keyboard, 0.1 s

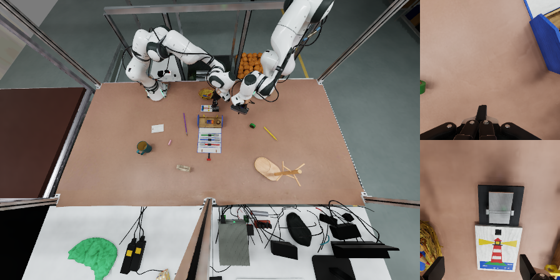R -5 969 711, -39 92 7, -2 7 -100, 89. L 223 900 562, 1 100 1, -89 0 46, 0. Camera 1039, -2 94 33, 100 2 0

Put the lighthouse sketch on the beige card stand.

R> a1
